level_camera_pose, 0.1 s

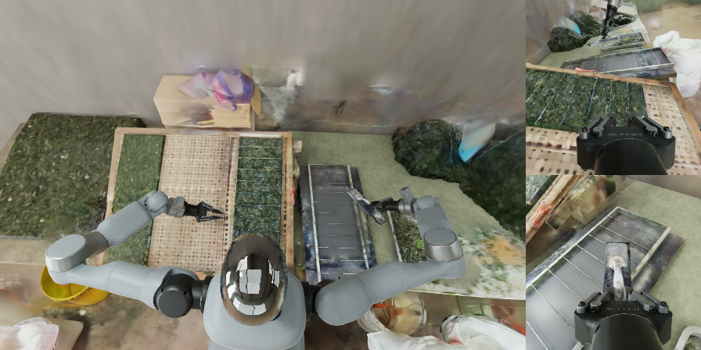R 542 1225 610, -45 78 44, 79 11 61, 18. L -172 1157 515, 84 54 8, 0 14 -99, 19. Camera 1388, 1 84 54, 100 -1 0
R636806402455578544579511561018 L457789379584554508500514401019

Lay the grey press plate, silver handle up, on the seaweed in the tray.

R643807400460579546583510555000 L457789379584554508500514401020
